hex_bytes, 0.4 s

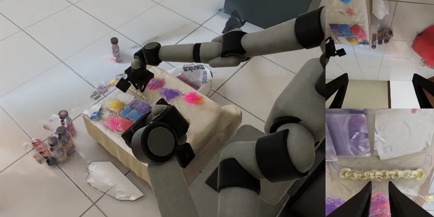R -91 898 833, -1 100 0, -77 -1 64, 23. L -47 591 408, -42 83 37, -64 2 -77, 89. Camera 921, 0 78 63, 100 0 0

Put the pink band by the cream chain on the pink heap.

7F581C7F67E480980EB8B800800800800800800024
